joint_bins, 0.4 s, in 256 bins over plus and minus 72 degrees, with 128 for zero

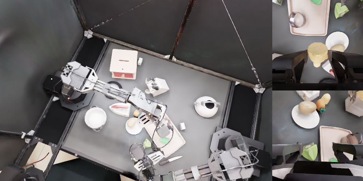R joints 38 32 -7 -46 81 82, -149 -30 99, 65 31 -69, 71 -59 40, 56. L joints -2 22 -16 0 82 30, -18 4 172, -1 -7 -100, -82 57 -3, 36. Camera -175 27 1064, 29 10 -95, 34 -94 1

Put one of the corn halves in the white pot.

128 128 128 128 128 128 255 115 94 173 123 112 129 110
